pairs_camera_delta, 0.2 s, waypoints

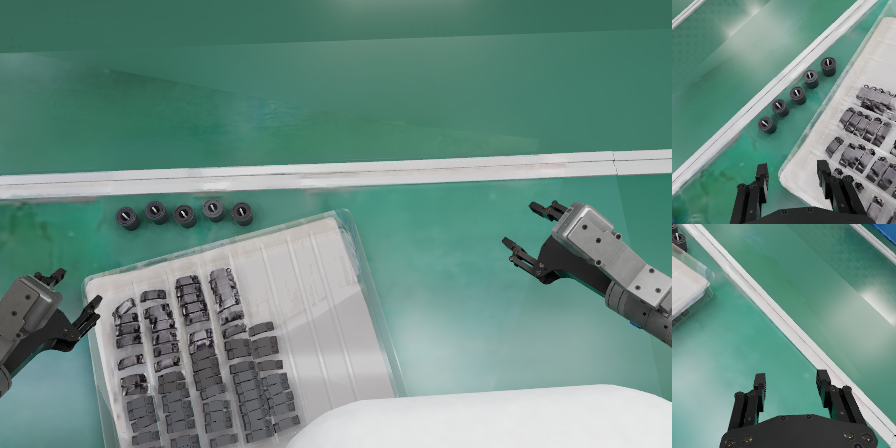R 238 5 734, -50 -43 75, 61 -79 -5, 48. L -320 83 718, 27 -48 83, 79 60 9, 48. Camera 890, 0 -31 -95

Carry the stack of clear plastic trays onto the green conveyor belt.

R: position x=-21 y=+26 z=+2 rotation rx=+1.7 ry=+1.2 rz=-7.1 grip=-7 | L: position x=-8 y=+33 z=-3 rotation rx=-0.2 ry=-2.1 rz=+5.0 grip=-6
